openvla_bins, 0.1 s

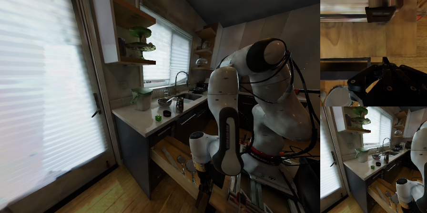R 265 475 497, 24 96 12, -68 25 -68, 0. Camera 413, 1 -93 -36

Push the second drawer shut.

123 126 132 126 122 125 0
